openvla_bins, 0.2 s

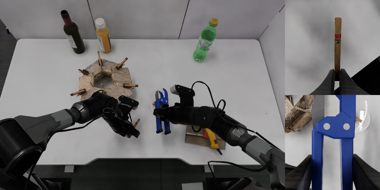R 72 64 766, -52 1 86, 84 21 50, 47. L -54 142 799, 26 54 80, 80 35 -49, 6. Camera 859, 0 -42 -91

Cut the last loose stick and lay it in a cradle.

128 128 128 128 128 128 119 135 117 123 115 126 102 0
